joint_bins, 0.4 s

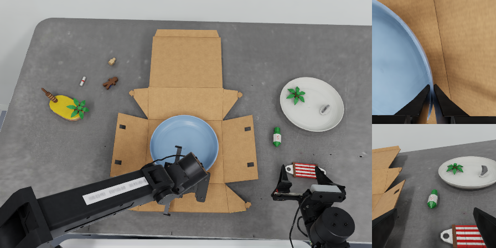R joints 3 2 1 -12 0 8, 238 -297 106, 97 3 -26, -1 -99 -14, 88. L joints -57 99 63 -36 -18 48, 239 23 45, 39 -8 -92, -89 21 -40, 4. Camera -1 -2 848, 45 0 -89, 0 -100 0

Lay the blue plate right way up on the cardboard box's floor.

128 128 128 128 128 128 255 128 129 126 131 128 128 0
